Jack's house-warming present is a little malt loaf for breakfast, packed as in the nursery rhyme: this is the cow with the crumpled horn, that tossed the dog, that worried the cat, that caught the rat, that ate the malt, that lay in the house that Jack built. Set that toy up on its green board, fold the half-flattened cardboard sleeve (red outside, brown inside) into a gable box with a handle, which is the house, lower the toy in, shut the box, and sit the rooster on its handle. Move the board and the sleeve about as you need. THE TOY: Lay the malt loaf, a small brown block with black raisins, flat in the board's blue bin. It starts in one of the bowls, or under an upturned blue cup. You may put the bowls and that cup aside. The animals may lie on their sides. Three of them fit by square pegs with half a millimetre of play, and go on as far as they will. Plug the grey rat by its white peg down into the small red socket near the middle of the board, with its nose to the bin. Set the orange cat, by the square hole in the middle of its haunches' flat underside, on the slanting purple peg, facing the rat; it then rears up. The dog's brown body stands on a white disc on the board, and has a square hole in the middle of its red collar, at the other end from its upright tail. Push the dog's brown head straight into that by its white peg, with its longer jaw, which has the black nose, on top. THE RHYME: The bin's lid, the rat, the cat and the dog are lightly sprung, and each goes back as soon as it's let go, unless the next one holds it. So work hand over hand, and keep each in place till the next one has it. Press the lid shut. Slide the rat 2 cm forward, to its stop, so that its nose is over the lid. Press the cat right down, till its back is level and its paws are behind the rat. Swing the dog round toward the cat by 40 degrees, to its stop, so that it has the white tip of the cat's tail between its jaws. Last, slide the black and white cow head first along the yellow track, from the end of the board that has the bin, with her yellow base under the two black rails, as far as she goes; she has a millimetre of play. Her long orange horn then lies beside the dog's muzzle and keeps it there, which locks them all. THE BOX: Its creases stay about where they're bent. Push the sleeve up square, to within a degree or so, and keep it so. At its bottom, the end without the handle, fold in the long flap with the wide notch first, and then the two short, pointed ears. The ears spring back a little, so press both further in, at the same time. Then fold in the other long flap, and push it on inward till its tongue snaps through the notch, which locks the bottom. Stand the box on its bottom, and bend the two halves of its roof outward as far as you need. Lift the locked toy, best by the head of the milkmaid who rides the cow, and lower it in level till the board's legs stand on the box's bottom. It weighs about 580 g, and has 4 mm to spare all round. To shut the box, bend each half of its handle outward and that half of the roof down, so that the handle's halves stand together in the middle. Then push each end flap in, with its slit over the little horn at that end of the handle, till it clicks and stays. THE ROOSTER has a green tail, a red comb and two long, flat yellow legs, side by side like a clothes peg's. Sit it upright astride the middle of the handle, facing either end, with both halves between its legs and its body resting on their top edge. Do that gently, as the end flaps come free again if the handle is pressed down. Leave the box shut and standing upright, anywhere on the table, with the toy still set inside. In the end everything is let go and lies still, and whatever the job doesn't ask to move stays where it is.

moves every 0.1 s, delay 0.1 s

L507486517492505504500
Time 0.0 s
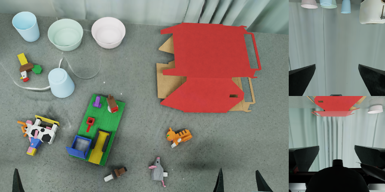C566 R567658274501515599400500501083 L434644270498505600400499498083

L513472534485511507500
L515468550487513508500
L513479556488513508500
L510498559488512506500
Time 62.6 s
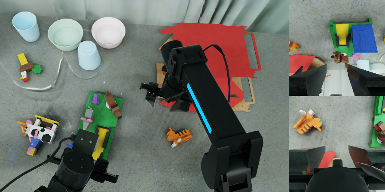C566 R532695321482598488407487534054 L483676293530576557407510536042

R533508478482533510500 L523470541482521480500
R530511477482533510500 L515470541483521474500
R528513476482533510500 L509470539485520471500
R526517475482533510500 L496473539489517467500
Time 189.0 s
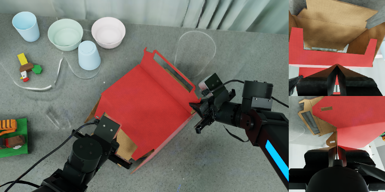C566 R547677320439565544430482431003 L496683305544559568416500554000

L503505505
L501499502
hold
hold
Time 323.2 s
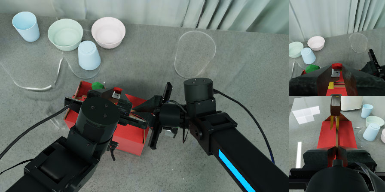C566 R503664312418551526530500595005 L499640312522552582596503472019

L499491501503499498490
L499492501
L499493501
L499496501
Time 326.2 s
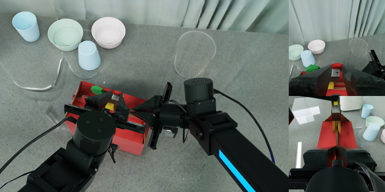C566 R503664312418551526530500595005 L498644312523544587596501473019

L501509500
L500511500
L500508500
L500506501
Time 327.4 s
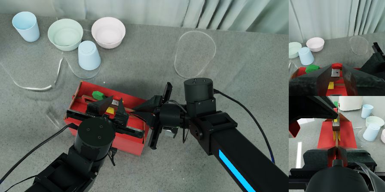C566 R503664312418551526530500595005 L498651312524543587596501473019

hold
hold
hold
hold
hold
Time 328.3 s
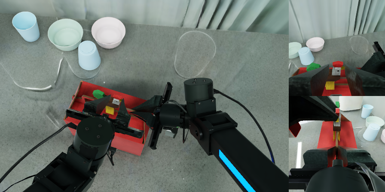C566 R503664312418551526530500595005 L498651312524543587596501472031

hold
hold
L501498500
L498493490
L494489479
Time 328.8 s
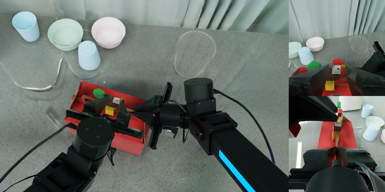C566 R503664312418551526530500595005 L498651311525543587596501472031

R500500500500500500509 L491484471
L488484468
L491491479
R500500499500500500516 L491492479
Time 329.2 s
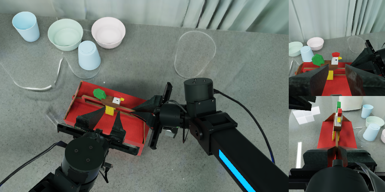C566 R503664312418551526530500595005 L495645301526542587596500472031

R500500499500500500516 L489490473
R502502501500501499510 L490488475
R509502502500502498500 L493494488
R513499501500502498500 L496501496
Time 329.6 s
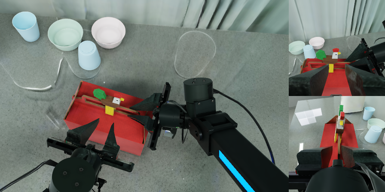C566 R502662311416549524528501596020 L493641293526541587596500472031

R520494497 L498501499
R523491494
R522492493
R513497494
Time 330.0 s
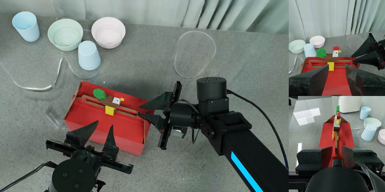C566 R510658311417550526530500595020 L492641292525542587596500472031

R510499495
R510498495
R512497496
R510497497
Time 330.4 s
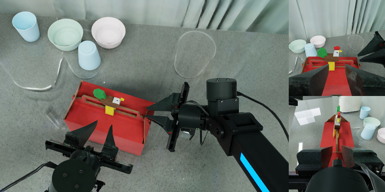C566 R513657309417550525530500596020 L492641292525543587596501472031

R509498497
R508497498
R508496498
R508496498
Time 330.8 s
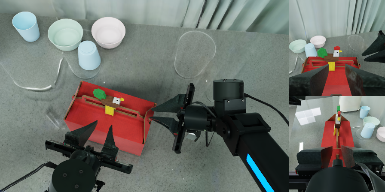C566 R516656308417550525530501596020 L492641292525542587596501473031

R505498499
R503500500
hold
hold
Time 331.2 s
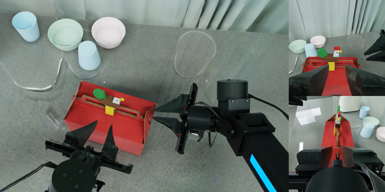C566 R517655308417550525529501596020 L492641292525542587596501473031

hold
hold
hold
hold
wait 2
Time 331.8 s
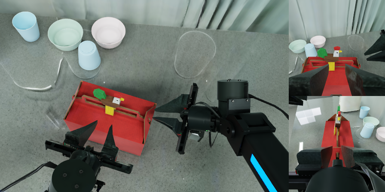C566 R517655308417550525529501596020 L492641292525542587596501473031

hold
hold
hold
hold
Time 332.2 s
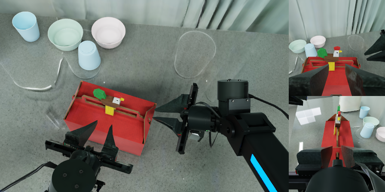C566 R517655308417550525529501596020 L492641292525542587596501473031

hold
hold
hold
hold
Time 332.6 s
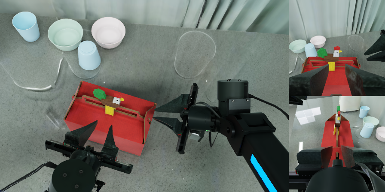C566 R518655308417550525529500596020 L492641292525542587596501473031

done
